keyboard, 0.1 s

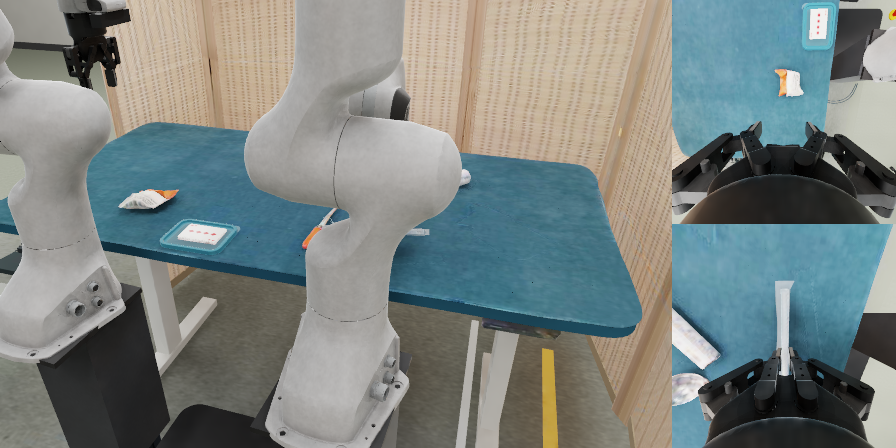R 79 521 915, 0 100 0, -13 0 -99, 11. L -519 302 1143, 0 100 0, -30 0 -96, 69. Camera 576, 0 50 87, 100 0 0

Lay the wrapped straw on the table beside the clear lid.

R> a12 r15 w3 x1
